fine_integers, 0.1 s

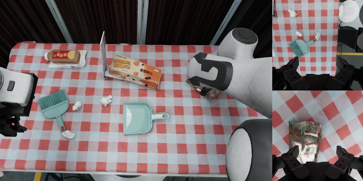R 550 -346 84, -1 -1 -100, -84 55 0, 85. L 332 248 323, 1 1 -100, -100 0 -1, 85. Camera 176 -57 872, 40 1 -92, 4 -100 1
54992,-34586,8438,14915,-27527,47,8494,33177,24756,32282,-22182,22081,23,8499

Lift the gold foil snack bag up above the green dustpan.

56476,-35154,6899,14338,-27939,-84,8493,33176,24756,32281,-22182,22081,23,8500
